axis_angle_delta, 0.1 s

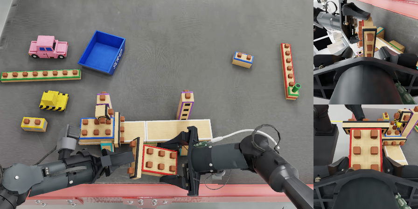R 206 -61 124, 10 83 -56, 100 -8 6, 63. L 196 49 183, 32 -84 -44, 10 49 -86, 53. Camera -6 -4 840, 46 -5 -88, -4 -100 3

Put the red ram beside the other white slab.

right position: 0.4 -0.6 0.3; rotation: -0.74 -0.34 0.59 2.6; gripper: 2.3
left position: 2.1 1.6 -0.6; rotation: 0.29 -0.75 0.59 11.8; gripper: 5.4
